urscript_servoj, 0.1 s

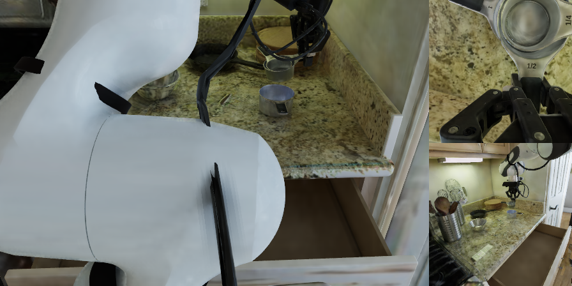R joints -11 44 -25 -75 19 116 38, 650 -351 125, 0 0 -100, 97 25 0, 24. Camera -250 -54 522, 82 -8 -57, -9 -100 0
servoj([-0.1889, 0.7622, -0.4359, -1.3109, 0.3262, 2.0162, 0.6545])
rq_move(186)

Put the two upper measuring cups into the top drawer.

servoj([-0.1805, 0.7464, -0.4395, -1.3349, 0.3233, 2.0305, 0.6588])
rq_move(254)
